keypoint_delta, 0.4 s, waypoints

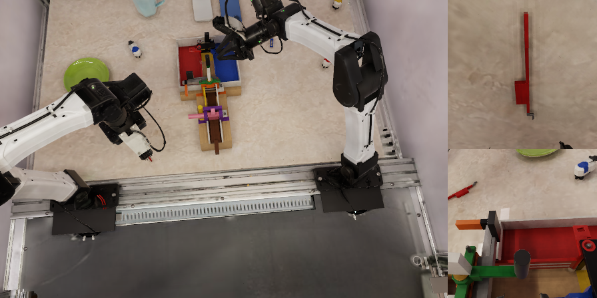R -12 773 519, -85 49 -18, -10 17 98, 24. L -269 804 287, -6 99 9, -79 1 -61, 49. Camera 912, 0 96 28, 100 0 0

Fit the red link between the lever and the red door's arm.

R500500500500501504500499496 L493594508496501499502501505
